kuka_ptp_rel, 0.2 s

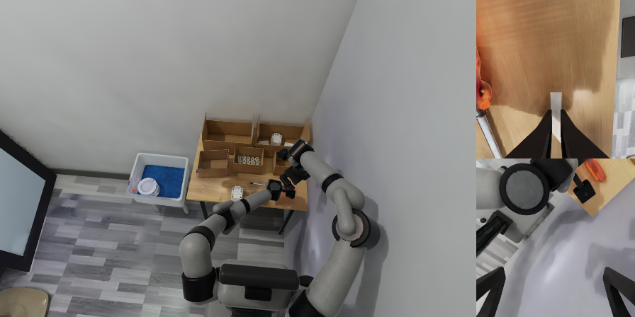R joints -123 28 -109 -79 93 67 -37, 394 -149 363, -2 0 -100, 66 -75 -2, 89. L joints -33 -12 -56 -57 -50 42 -73, 478 -94 12, 0 0 -100, -99 17 0, 7. Camera -83 46 1277, 52 4 -85, 9 -100 1

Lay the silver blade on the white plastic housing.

L: PTP_REL {A1 -1.01, A2 1.88, A3 -1.10, A4 -3.40, A5 1.24, A6 1.55, A7 -1.36}
L: GRIP(5.5)
